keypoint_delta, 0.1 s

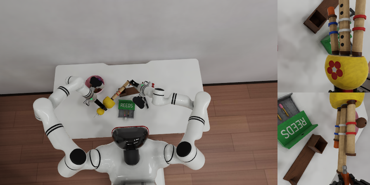R -48 1093 405, -46 74 49, -62 -66 41, 16. L -235 1129 246, 30 93 -22, 69 -37 -62, 30. Camera 1300, 0 95 30, 100 0 0

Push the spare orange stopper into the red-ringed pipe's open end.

R499496500489487511510507498 L511501498478511520519489483
